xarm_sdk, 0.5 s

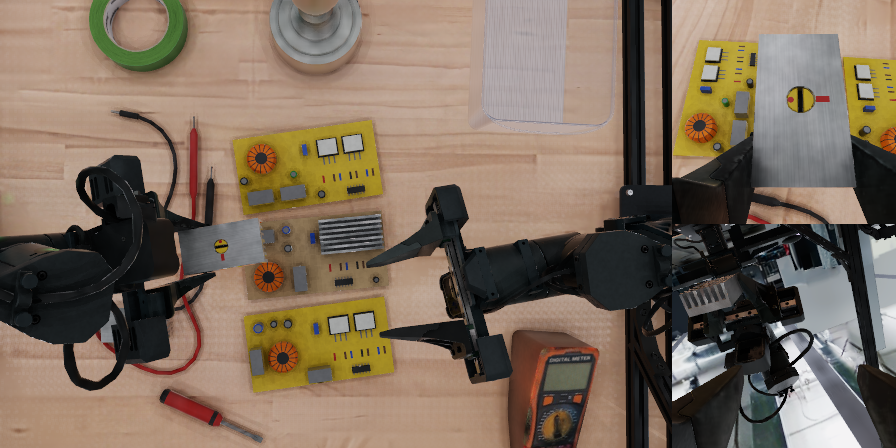R -56 -75 214, -18 98 5, -93 -18 32, 62. L -17 107 167, 8 -68 -73, -98 -17 5, 44. Camera -4 -11 704, 3 -4 -100, 1 -100 4
right.set_servo_cartesian([-55.8, -75.0, 214.3, 81.4, 71.3, -177.9])
right.set_gripper_position(658)
left.set_servo_cartesian([-16.6, 107.3, 167.4, 176.3, -43.1, -77.6])
left.set_gripper_position(471)

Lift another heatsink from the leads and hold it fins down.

right.set_servo_cartesian([-56.0, -75.0, 214.5, 81.3, 71.4, -178.0])
right.set_gripper_position(669)
left.set_servo_cartesian([-50.3, 64.9, 172.6, 158.2, -61.2, -58.7])
left.set_gripper_position(0)
